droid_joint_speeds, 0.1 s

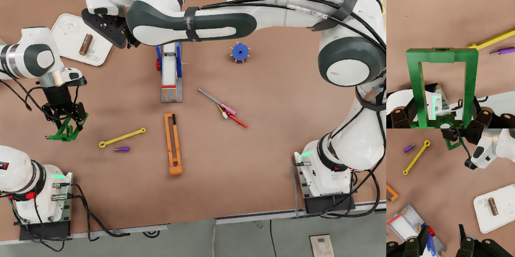R joints 45 24 23 -80 -11 119 -74, 343 145 377, 12 26 -96, 60 75 28, 48. L joints -14 -8 -7 -158 -17 111 2, 165 395 130, -65 -3 -76, -14 -98 16, 76. Camera -210 -24 1088, 33 -2 -94, -9 -100 -1

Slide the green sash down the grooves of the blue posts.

[0.04, 0.16, -0.02, 0.01, -0.10, 0.14, -0.09, 0.47, 0.04, 0.17, 0.05, 0.18, -0.43, -0.21, -0.30, 0.60]
